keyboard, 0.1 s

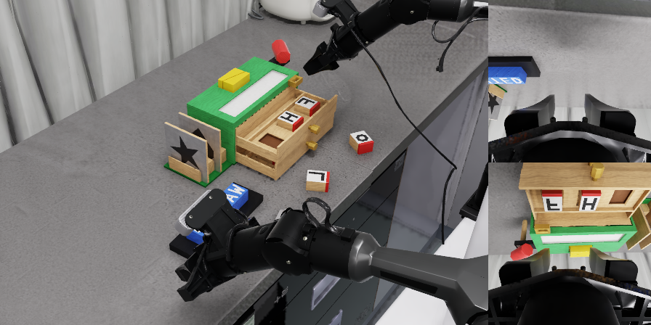R 146 611 1066, -60 73 33, -54 -7 -84, 52. L -75 689 611, -61 67 43, -57 0 -82, 40. Camera 806, 0 63 78, 100 0 0

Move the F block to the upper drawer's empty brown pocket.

R> f11 w3 k1 l2
